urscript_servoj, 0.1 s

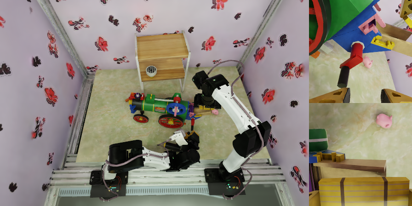R joints 23 97 98 -86 16 33, 312 -222 205, 18 -22 -96, -20 -96 18, 75. L joints -86 112 57 33 -59 -70, 189 -136 134, 90 -38 -20, -10 -64 76, 31. Camera -129 44 961, 53 1 -85, -1 -100 -2
servoj([0.4060, 1.7001, 1.7154, -1.4948, 0.2764, 0.5763]) # right
rq_move(49) # right
servoj([-1.4964, 1.9543, 0.9985, 0.5796, -1.0311, -1.2169]) # left
rq_move(171) # left

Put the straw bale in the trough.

servoj([0.4201, 1.6727, 1.6966, -1.4793, 0.2805, 0.5727]) # right
rq_move(160) # right
rq_move(172) # left
